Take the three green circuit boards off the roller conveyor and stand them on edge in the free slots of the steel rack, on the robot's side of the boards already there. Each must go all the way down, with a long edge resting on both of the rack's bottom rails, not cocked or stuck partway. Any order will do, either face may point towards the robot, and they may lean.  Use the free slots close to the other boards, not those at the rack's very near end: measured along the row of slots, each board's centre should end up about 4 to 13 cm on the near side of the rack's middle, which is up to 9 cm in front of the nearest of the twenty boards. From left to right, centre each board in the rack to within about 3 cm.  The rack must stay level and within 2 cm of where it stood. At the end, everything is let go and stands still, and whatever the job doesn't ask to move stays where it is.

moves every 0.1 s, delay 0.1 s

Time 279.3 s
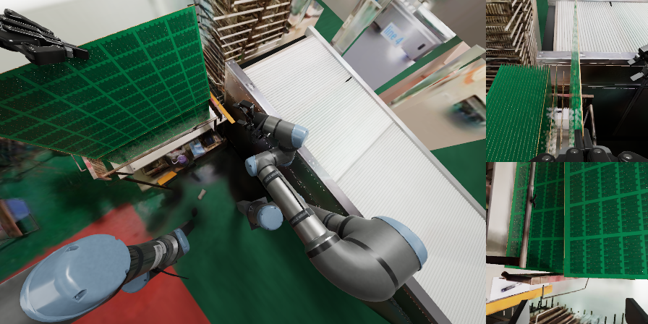C573 R512641344428544554469410532088 L415582336563564544560496420003

L496504499
L496504498
L497503498
L497502497
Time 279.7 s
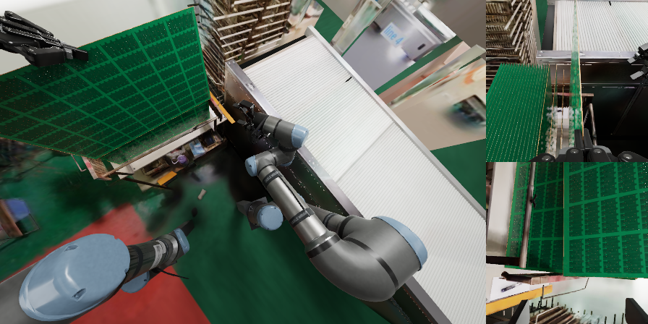C573 R512641344428544554469410532088 L414583335563564544560496420003

L497501497
L497500497
L497500497
L497500497
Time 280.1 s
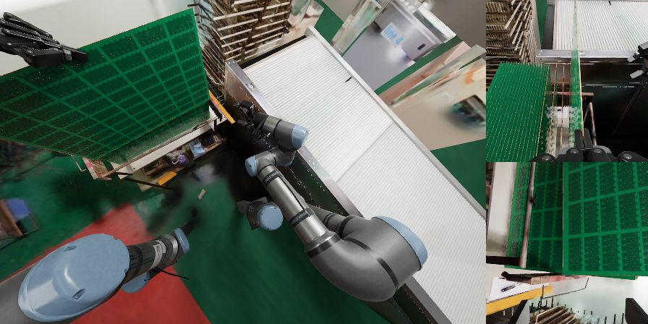C573 R512641344428544554469410532088 L413583335563564544560496420003

L499501498
L500501499
L502502500500500501497
L502502501
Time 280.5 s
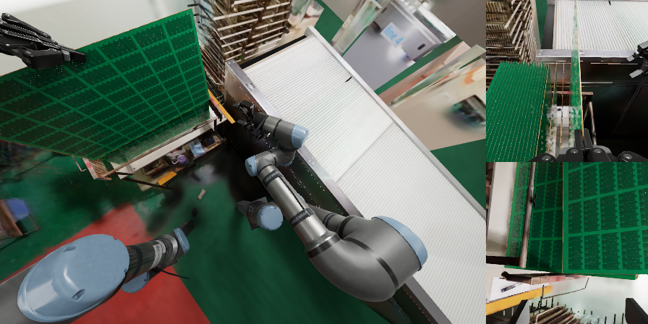C573 R512641344428544554469410532088 L413583334563564544560496420003

L502502501
L503503502
L503503502499500501497
L503503502
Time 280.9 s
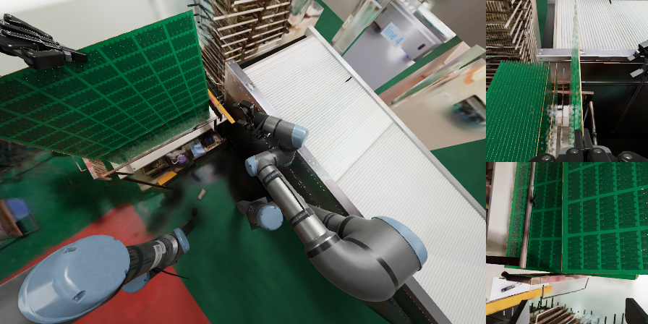C573 R512641344428544554469410532088 L413584335563564544560496420003

L503502501
L502502501
L501501501
hold
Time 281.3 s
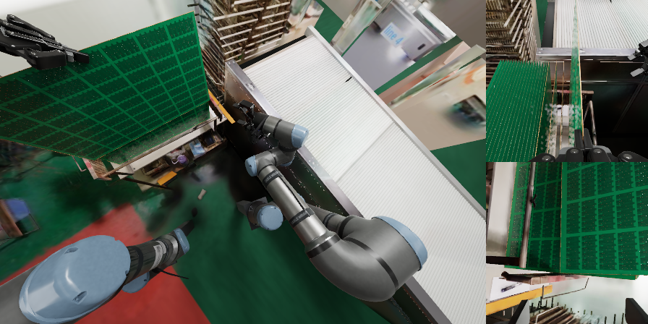C573 R512641344428544554469410531088 L414584335563565544560496420003

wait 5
L500501500
L501501501
L501502501
L502503501499500501497
L502503501
L503503501
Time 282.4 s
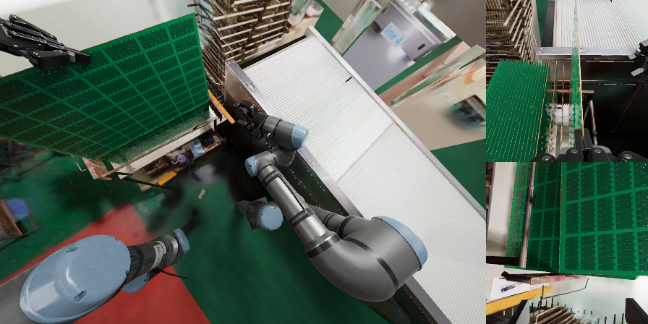C573 R512641344428544554469410531088 L414585335562565543560496420003

L503503502
L503503502
L502503502
L502503502499500501497
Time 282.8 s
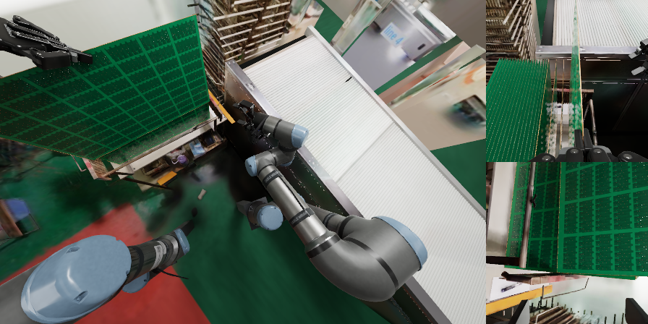C573 R512641344428544554469410531088 L415585336562566543560496420003

L502503501
L502503501
L501502501
hold
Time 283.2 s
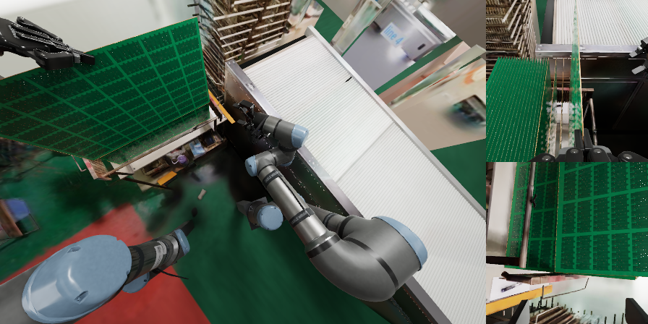C573 R512641344428544554469410531088 L416586336561566543560496420003

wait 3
L502502501
L504504501
L506509503499500501497
L508514504
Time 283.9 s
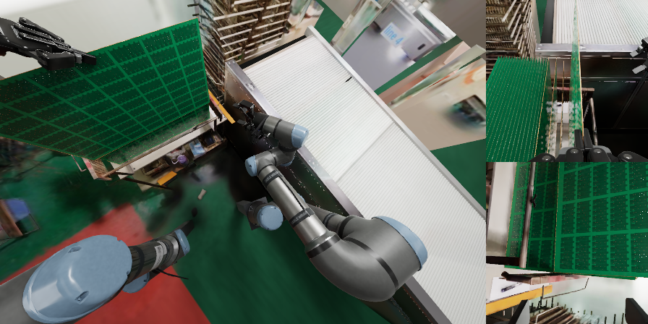C573 R512641344428544554469410531088 L416587337561567542560496420003

L508516504499500502497
L507519503
L506521502499500502497
L505522502
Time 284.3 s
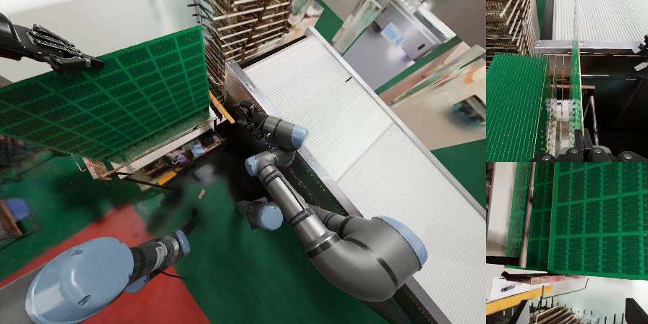C573 R512641344428544554469410531088 L418591338560568542560496420003

L504519501
L502520501
L501520500
L501521499
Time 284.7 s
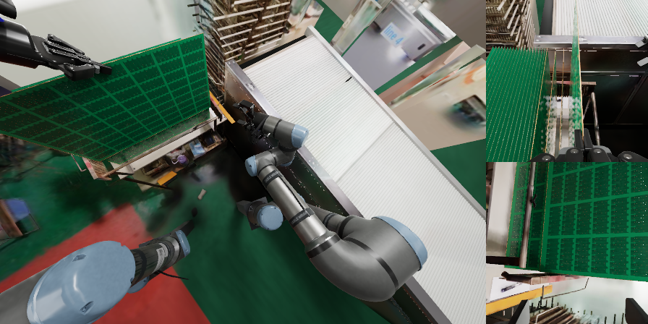C573 R512641344428544554469410531088 L418596338560569541560496420003

L501523499
L501523499
L501524499
L501520499
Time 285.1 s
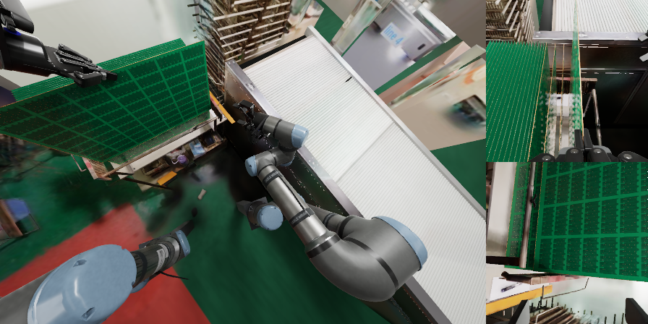C573 R512641344428544554469410531088 L418602338560569541560496420003

L500520499
L500521499
L500522499
L500523500
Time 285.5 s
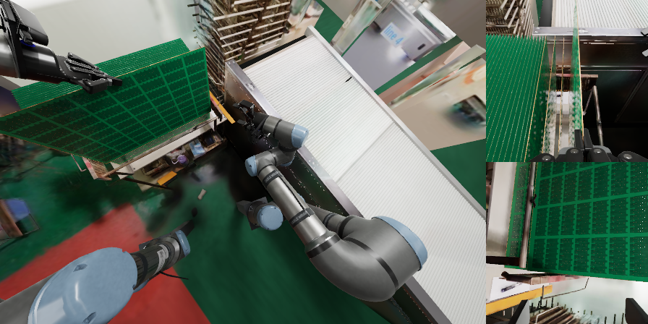C573 R512641344428544554469410531088 L418607338560569541560496420003

L500523500
L500524500
L500524500
L500518499
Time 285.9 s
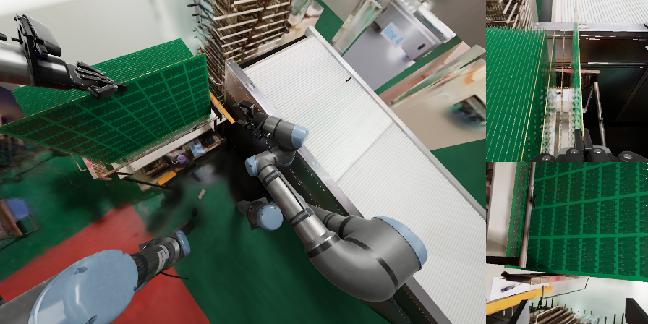C573 R512641344428544554469410531088 L418613338560569541560496420003

L500518499
L500518499
L500520500
L500522500
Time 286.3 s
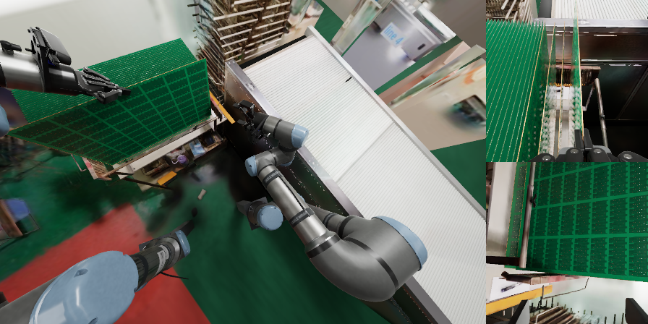C573 R512641344428544554469410531088 L418618338560569541560496420003

L499523500
L500524500499500500497
L500520499
L500520499
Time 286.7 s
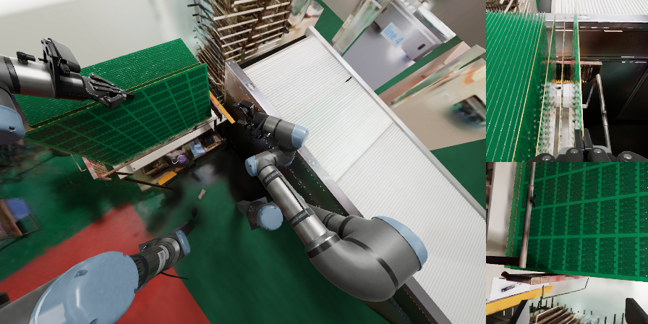C573 R512641344428544554469410531088 L418623339560569541560496420003

L500521499
L500522499
L500524499
L500519500
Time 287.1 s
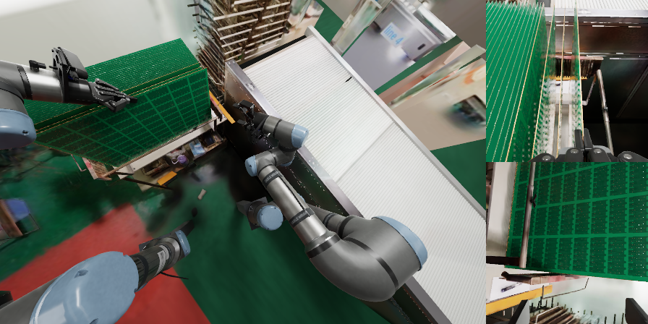C573 R512641344428544554469410531088 L418628338560569541560495420003

L500519500
L500519500
L500518499
L500517499
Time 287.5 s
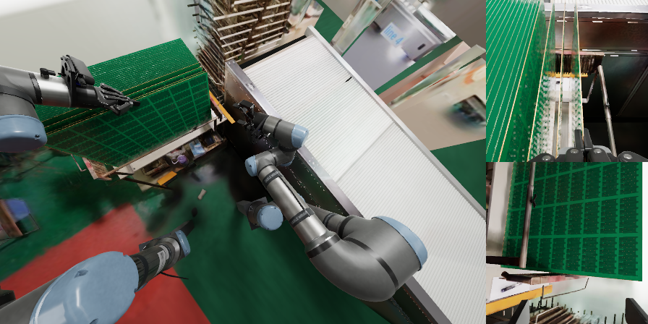C573 R512641344428544554469410531088 L418633338560569541560496420003

L500512499
L500507500
L500503500500500500514
L500501500500500500509
